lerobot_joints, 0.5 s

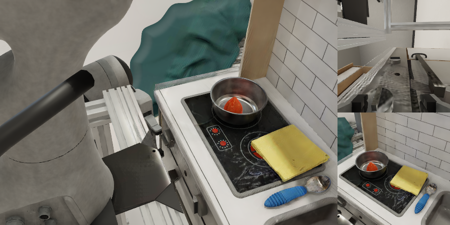R joints 75 83 -4 -97 -32 84 -50, 200 171 -82, 27 -95 15, 0 -15 -99, 58. Camera 49 -328 521, 24 68 -70, 94 -33 0
{"j1.pos": 75.1, "j2.pos": 82.9, "j3.pos": -3.9, "j4.pos": -97.5, "j5.pos": -31.9, "j6.pos": 83.9, "j7.pos": -50.3, "grip.pos": 74}

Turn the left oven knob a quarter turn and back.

{"j1.pos": 75.1, "j2.pos": 86.1, "j3.pos": -4.1, "j4.pos": -94.9, "j5.pos": -31.8, "j6.pos": 83.2, "j7.pos": -50.6, "grip.pos": 74}
